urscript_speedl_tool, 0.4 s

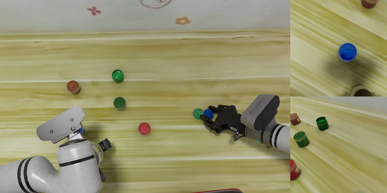R 183 836 149, -60 70 38, 68 20 71, 34. L -131 796 45, -8 99 13, 86 1 50, 46. Camera 863, 0 97 23, 100 0 0

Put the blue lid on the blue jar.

speedl(in_tool([0.035, -0.013, -0.034, 0.01, 0.00, 0.00]), a=5) # right
rq_move(152) # right
speedl(in_tool([0.000, 0.000, 0.000, 0.00, 0.00, 0.00]), a=5) # left
rq_move(72) # left
